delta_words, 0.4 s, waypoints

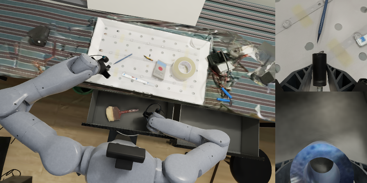R 199 1189 41, 9 99 15, 87 0 -49, 66. L -102 957 309, 30 91 30, 70 0 -72, 19. Camera 1015, 8 98 18, 100 -8 0

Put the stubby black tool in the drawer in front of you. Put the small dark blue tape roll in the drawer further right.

R right 3 up 11 away 1 tipaway 1 cw 1 tipleft 1 close 41 L right 4 up 5 near 8 cw 1 tipright 1 close 19
